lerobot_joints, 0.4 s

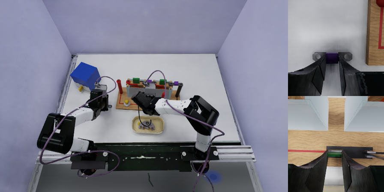R joints 54 106 63 -15 41 47, 306 -24 55, 76 -5 -65, -6 -100 0, 25. L joints -11 80 25 9 -5 -5, 306 256 23, 70 -5 -71, -7 -100 0, 24. Camera -167 9 942, 50 -1 -86, 0 -100 0
{"right_j1.pos": 54.4, "right_j2.pos": 106.2, "right_j3.pos": 62.8, "right_j4.pos": -15.5, "right_j5.pos": 40.9, "right_j6.pos": 46.8, "right_grip.pos": 29, "left_j1.pos": -11.1, "left_j2.pos": 80.0, "left_j3.pos": 25.4, "left_j4.pos": 9.0, "left_j5.pos": -5.5, "left_j6.pos": -5.3, "left_grip.pos": 27}

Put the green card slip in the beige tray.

{"right_j1.pos": 54.4, "right_j2.pos": 102.6, "right_j3.pos": 67.5, "right_j4.pos": -23.8, "right_j5.pos": 40.9, "right_j6.pos": 46.8, "right_grip.pos": 19, "left_j1.pos": -13.7, "left_j2.pos": 72.9, "left_j3.pos": 36.9, "left_j4.pos": -9.9, "left_j5.pos": -6.9, "left_j6.pos": -7.2, "left_grip.pos": 16}
